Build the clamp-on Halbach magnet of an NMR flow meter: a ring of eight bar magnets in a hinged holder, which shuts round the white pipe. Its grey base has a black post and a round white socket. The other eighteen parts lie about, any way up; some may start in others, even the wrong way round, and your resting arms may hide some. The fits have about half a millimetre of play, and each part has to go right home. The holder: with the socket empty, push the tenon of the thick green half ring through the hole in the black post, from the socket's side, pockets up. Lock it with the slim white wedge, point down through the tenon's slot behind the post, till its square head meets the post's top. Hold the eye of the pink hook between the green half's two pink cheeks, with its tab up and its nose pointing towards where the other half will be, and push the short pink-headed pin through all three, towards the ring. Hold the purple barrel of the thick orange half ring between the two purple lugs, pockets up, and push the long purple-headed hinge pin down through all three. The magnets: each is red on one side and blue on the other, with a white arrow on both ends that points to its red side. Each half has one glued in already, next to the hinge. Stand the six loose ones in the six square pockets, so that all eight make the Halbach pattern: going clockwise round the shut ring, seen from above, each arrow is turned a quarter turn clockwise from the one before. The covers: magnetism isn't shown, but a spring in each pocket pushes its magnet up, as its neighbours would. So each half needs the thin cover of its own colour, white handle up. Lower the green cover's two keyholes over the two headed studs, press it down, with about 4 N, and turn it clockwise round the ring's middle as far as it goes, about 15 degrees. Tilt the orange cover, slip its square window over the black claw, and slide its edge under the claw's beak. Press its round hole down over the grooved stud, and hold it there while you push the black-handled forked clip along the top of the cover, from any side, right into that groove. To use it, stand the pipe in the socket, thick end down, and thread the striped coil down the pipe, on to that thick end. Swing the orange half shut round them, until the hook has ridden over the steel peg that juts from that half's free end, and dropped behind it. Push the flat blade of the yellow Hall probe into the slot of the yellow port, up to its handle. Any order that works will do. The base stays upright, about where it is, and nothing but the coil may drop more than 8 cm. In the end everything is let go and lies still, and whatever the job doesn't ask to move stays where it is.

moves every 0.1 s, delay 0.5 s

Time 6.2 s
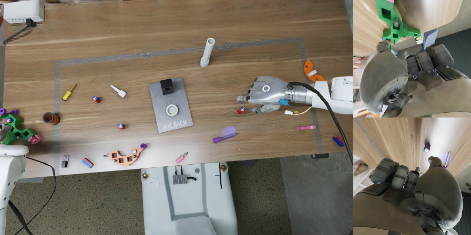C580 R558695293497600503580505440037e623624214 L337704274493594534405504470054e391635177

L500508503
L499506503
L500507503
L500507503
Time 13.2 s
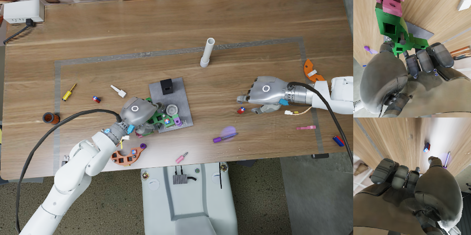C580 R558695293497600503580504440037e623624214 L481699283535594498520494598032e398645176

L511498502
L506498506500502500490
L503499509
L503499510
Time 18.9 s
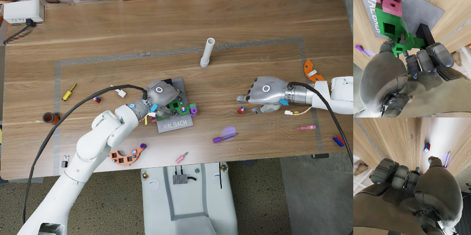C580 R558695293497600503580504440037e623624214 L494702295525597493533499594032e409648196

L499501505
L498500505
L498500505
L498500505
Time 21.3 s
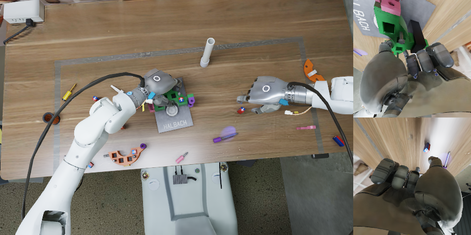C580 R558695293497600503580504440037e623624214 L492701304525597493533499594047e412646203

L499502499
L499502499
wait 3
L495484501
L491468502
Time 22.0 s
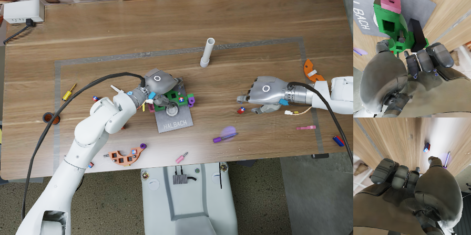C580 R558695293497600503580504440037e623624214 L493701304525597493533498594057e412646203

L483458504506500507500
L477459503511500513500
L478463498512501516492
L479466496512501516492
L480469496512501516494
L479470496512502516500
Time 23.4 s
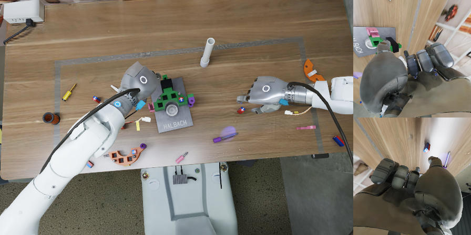C580 R558695293497600503580504440037e623624214 L468675304474593527540485590046e397635196

L484538498501505510500
L485537498501505509500
L489528497500504506500
L490524497499503505500
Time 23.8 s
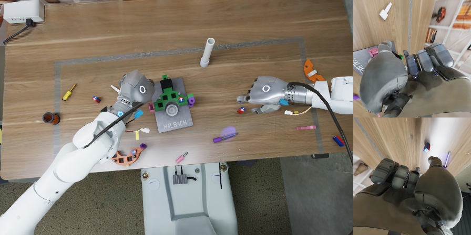C580 R558695293497600503580504440037e623624214 L459686305460584537550487585044e395634193

L491520500500503506500
L492519499500502505500
L496516498500502503500
L497513499500502503500
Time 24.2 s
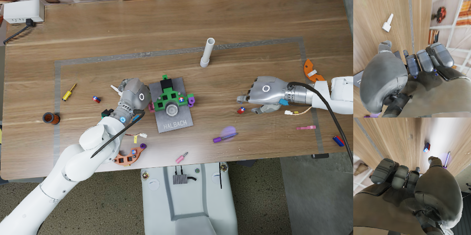C580 R558695293497600503580504440037e623624214 L454699305452578541557491582044e396635191

L497511499
L499509499500502502500
L498508500
L499509499500501502500
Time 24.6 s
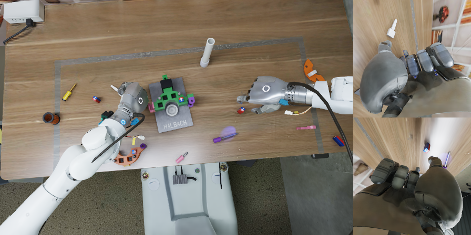C580 R558695293497600503580504440037e623624214 L450705305448574544560495580044e396636191

L498509499
L500507498
L500504499
hold
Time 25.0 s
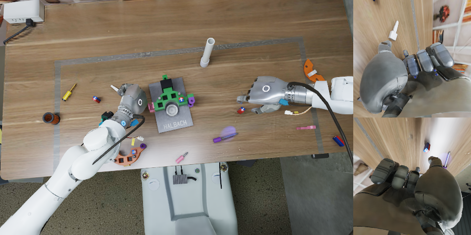C580 R558695293497600503580504440037e623624214 L448708305447572545561496579044e396637190

hold
L502501500
L502501500
hold
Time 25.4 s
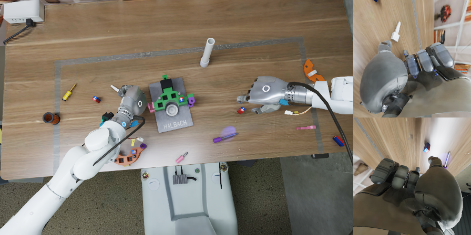C580 R558695293497600503580504440037e623624214 L447710305446571545562497579044e397638190

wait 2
L494508506
L489515511
L489512508
L491510508500499501500
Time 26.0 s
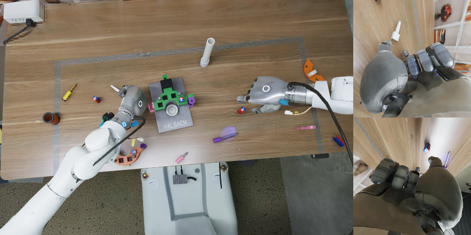C580 R558695293497600503580504440037e623624214 L448711305446571545562497579044e397638191

L492510509
L492510507
L492508505
L494506505
L494506505
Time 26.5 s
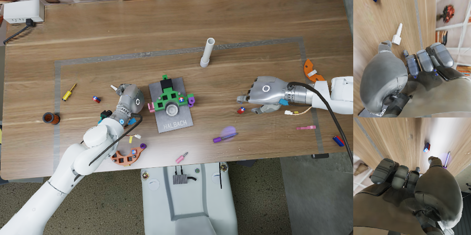C580 R558695293497600503580504440037e623624214 L445715308446571545562497579044e398639192

L496504503
L497502502
L498502502
L498501503
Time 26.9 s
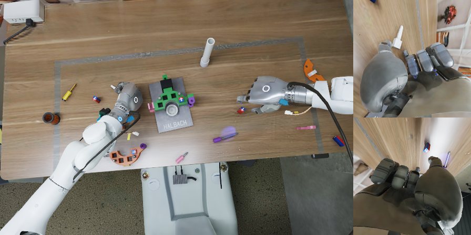C580 R558695293497600503580504440037e623624214 L442719311446570545562497579044e399640193

L499501502
L499503501501499500484
L500506500500499500484
L501506499500500500476
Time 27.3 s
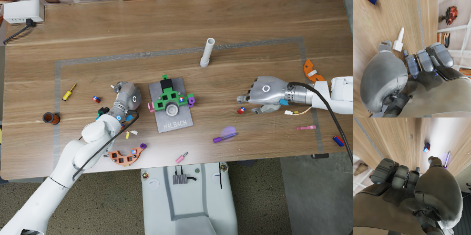C580 R558695293497600503580504440037e623624214 L440720312445570545562497579044e400640193

L500503499500500500483
L500501499500500500491
L500501499499500500491
L500501499499500500491
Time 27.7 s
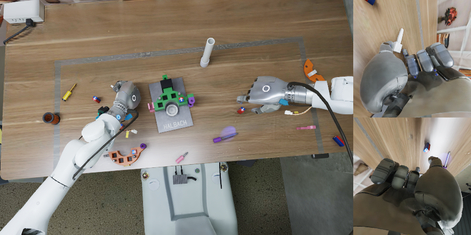C580 R558695293497600503580504440037e623624214 L440721313445570546561496579026e400641194

hold
hold
hold
hold
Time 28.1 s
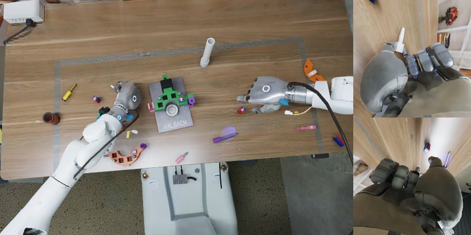C580 R558695293497600503580504440037e623624214 L440722313445570546561496579020e401641194

L498486500500499499490
L497472500500499498490
L488453505500496493490
L481442510499493487490
L480441514500492486490
L484445513500492485490
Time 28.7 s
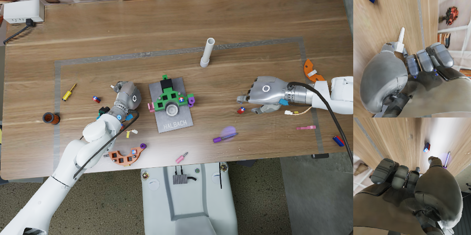C580 R558695293497600503580504440037e623624214 L441721312445571544561497579020e400640193

L497459509499492484490
L503468509499491485490
L511476508498492484490
L514481507498492483490
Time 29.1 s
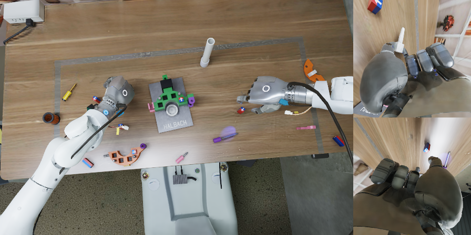C580 R558695293497600503580504440037e623624214 L437707312453580538555492583020e395635192

L516484506498492483490
L518486505498492483490
L520488505498492483490
L521490505497492483490
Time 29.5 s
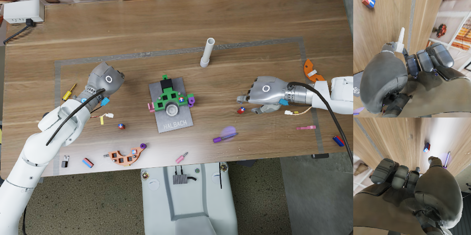C580 R558695293497600503580504440037e623624214 L438692314469590530542484589020e393631192

L523491505497492482490
L523491505498492482490
L523492504498492483490
L524492504497492483490
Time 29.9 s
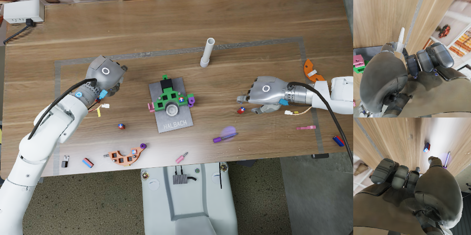C580 R558695293497600503580504440037e623624214 L447686316493597523526479594020e395634192

L527491504497492482490
L526491504497492482490
L526492503498493482490
L525491504498493482490
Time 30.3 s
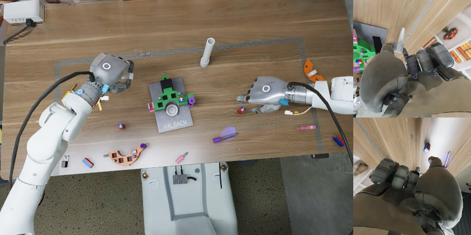C580 R558695293497600503580504440037e623624214 L457683317515597518510480597020e399639192

L525492503497492482490
L525491503497492483490
L516494502499495490490
L513495502499496491490
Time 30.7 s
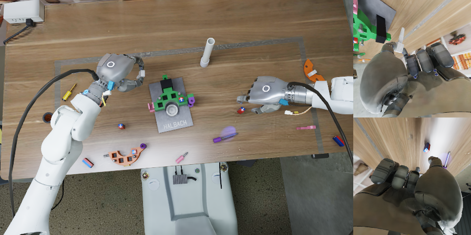C580 R558695293497600503580504440037e623624214 L468680318538591516495485599020e404646191

L513495503499495489490
L515496503499495489490
L509498502499497494490
L504501501500498497490
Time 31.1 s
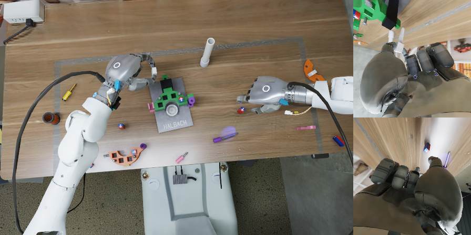C580 R558695293497600503580504440037e623624214 L477678319554582516485491598020e409651190

L501503502500498498490
L502506501500499498490
L501507501500499498490
L502508501499499498490
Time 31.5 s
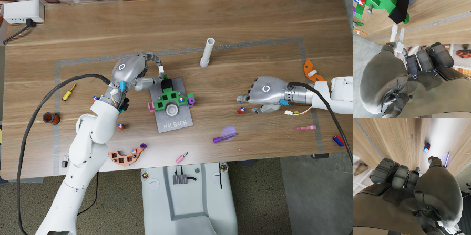C580 R558695293497600503580504440037e623624214 L483678319564575518478496597020e414655189

L502508500499499498490
L501505501
L500503501
hold
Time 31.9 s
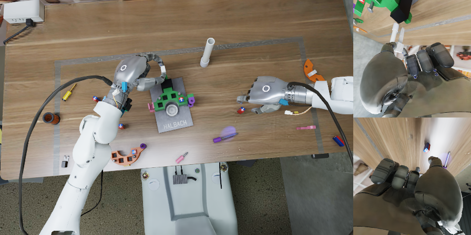C580 R558695293497600503580504440037e623624214 L484679320566573519477496597020e415656189

hold
hold
hold
L498502500
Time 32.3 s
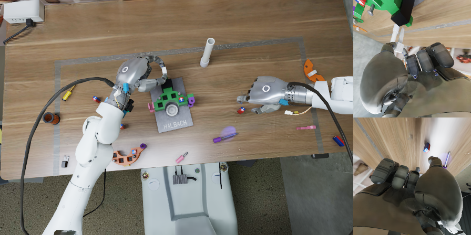C580 R558695293497600503580504440037e623624214 L484681320567572518476498597020e416657188

L497505499
L496507499499499499490
L496508499
L497508500
L498508500
L498508500
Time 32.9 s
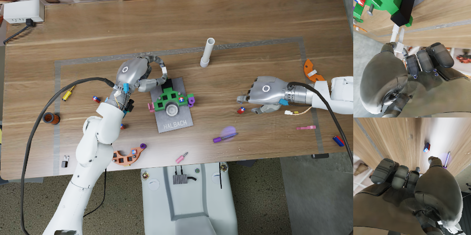C580 R558695293497600503580504440037e623624214 L484682320568571519476497597020e417657188

L498508499
L500504499
L501504499
L502503499
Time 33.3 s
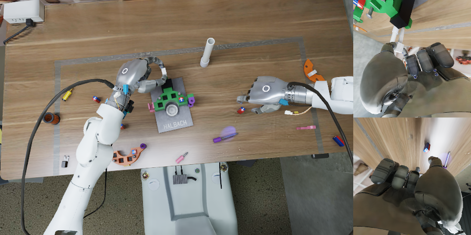C580 R558695293497600503580504440037e623624214 L484683320568570519475498597020e417658188

L503503499
L503503499
L503503499
L502503499
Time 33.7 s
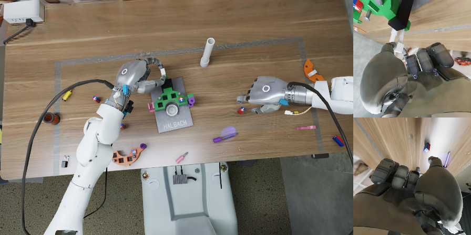C580 R558695293497600503580504440037e623624214 L483685320568571519475498597020e417658188

L502503499
L502503499
L501503499
L500503499
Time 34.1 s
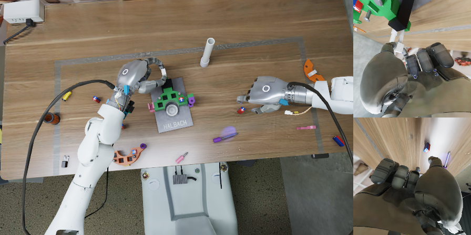C580 R558695293497600503580504440037e623624214 L484686320568571519475498597020e417658188

L500504499
L500505499
L500504499
L500505498
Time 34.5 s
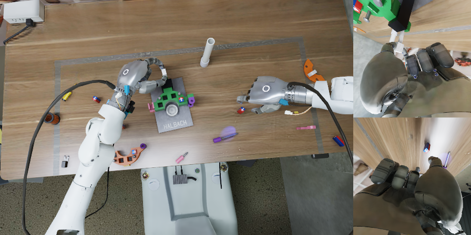C580 R558695293497600503580504440037e623624214 L484686320568571519474498597020e418658188

L500507498
L500510498
L500512499
L500510499
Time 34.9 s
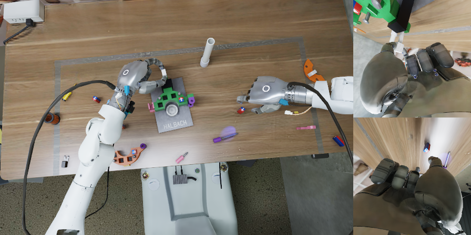C580 R558695293497600503580504440037e623624214 L484687320568571519475498597020e418658188

L500509498
L500509498
L500509498
L500510498
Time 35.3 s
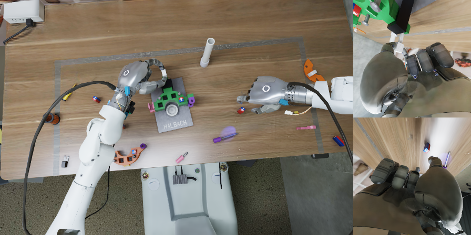C580 R558695293497600503580504440037e623624214 L484688320568570519475498597020e418658188

L500510498
L500510498
L500510498
L500508498
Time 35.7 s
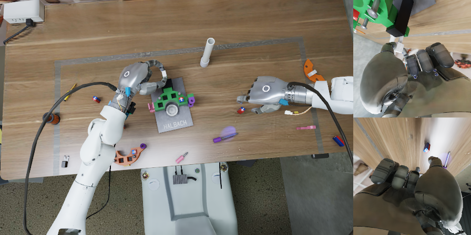C580 R558695293497600503580504440037e623624214 L484691320568570519475498597020e418658188

L500506498
L500505499
L500504499
L500503499
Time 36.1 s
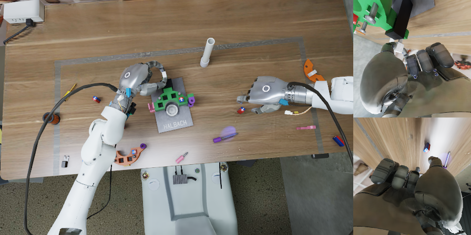C580 R558695293497600503580504440037e623624214 L484693320568570519475498597020e419659188

L500502499
L500502499
L500502499
L500502499
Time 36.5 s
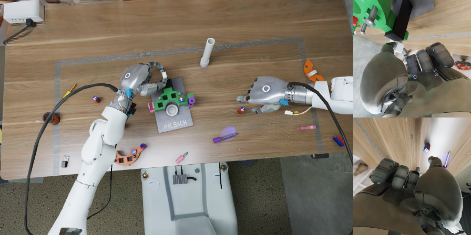C580 R558695293497600503580504440037e623624214 L484694320568571519475498597020e419659188

L500501499500501500528
L500500500500501500528
L500499501500500500518
L499494503
L499493503
L500493503
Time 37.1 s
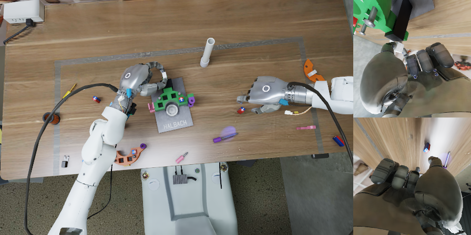C580 R558695293497600503580504440037e623624214 L484694320568571519475498597024e419659188

L500493503
L500493503
L500494502
L499496502
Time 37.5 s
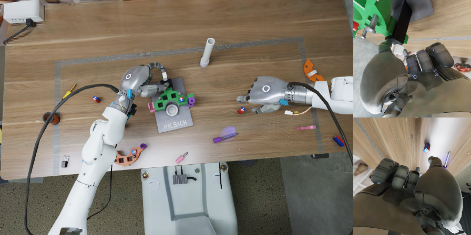C580 R558695293497600503580504440037e623624214 L484696319568571518475500597041e419659188

L499497502
L499498501
hold
hold
hold
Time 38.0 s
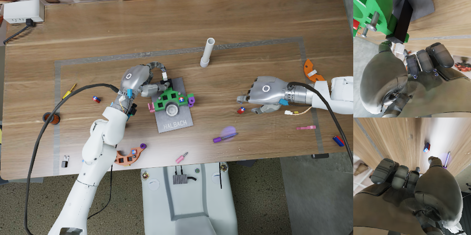C580 R558695293497600503580504440037e623624214 L484695320568571518475499597041e419659188

hold
R501515500500499500500
R501528499
R500526497500499500500
R500522497
R500520498
R500519498499499500500
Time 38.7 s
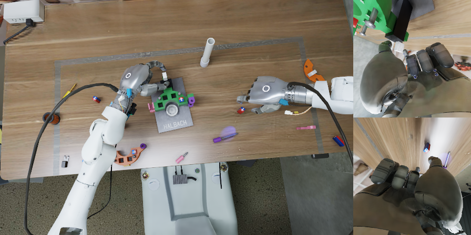C580 R559697294497600504580505440037e622625214 L484694320568571519475498597041e419659188

R500516498
R499510499
R500507500
R500507500e500497503
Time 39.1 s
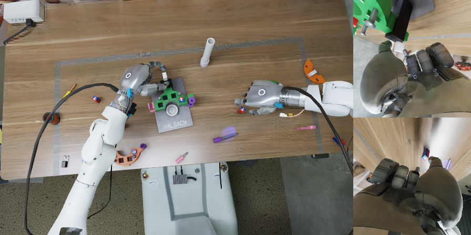C580 R559706293497600504581505441037e620628215 L484694320568571519475498597041e419659188

R499508499e500497503
R500509499
R500509499
R500507500
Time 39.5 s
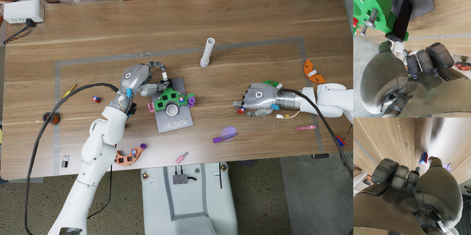C580 R559711293497600503581504442037e618630216 L484694320568571519475498597041e419659188

R500504500500500500463
R499502500500500500463
R499501501500500500490
R499500501500500501490
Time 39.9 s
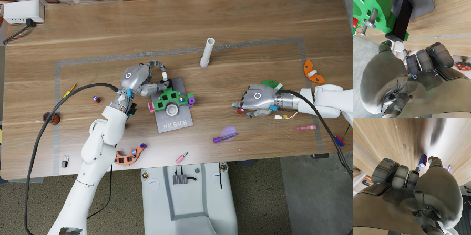C580 R559714293497600503581504442037e618630217 L484694320568571519475498597041e419659188

R500500500500500500490
hold
hold
hold
